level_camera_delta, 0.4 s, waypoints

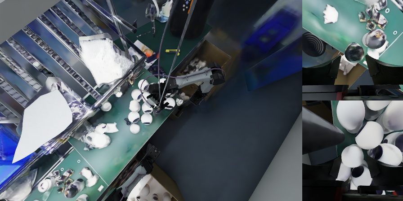R 51 879 181, -33 80 -49, -73 12 68, 86. L -478 844 -496, -59 81 4, 10 2 100, 86. Camera 1114, 0 97 23, 100 0 0

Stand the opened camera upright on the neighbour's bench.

R516456519501509498501 L529476542507514487501
